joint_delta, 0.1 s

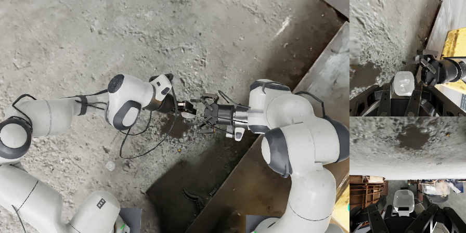R joints 9 36 3 -133 103 108 11, 440 22 177, 8 96 -26, -100 8 0, 87. L joints 60 68 -63 -138 45 160 -28, 440 21 179, -6 -71 -70, -6 -70 71, 45. Camera 62 54 1760, 22 1 -98, 5 -100 0

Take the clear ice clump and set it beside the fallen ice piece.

R499499500497504500498461 L500500500500500500500459
